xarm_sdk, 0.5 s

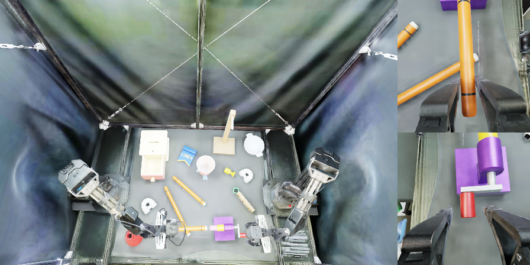R -196 -239 116, -5 64 -76, 100 6 -2, 39. L -177 92 109, 3 -63 -77, -100 -5 0, 19. Camera -228 11 1225, 45 -1 -89, 2 -100 3
right.set_servo_cartesian([-195.5, -239.1, 115.9, -178.6, -40.3, 92.4])
right.set_gripper_position(543)
left.set_servo_cartesian([-177.3, 92.5, 109.3, 179.9, -39.2, -86.8])
left.set_gripper_position(270)

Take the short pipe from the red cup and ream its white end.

right.set_servo_cartesian([-194.8, -231.6, 105.8, -178.9, -40.1, 92.4])
right.set_gripper_position(558)
left.set_servo_cartesian([-177.8, 81.0, 109.0, 179.9, -39.1, -86.7])
left.set_gripper_position(0)
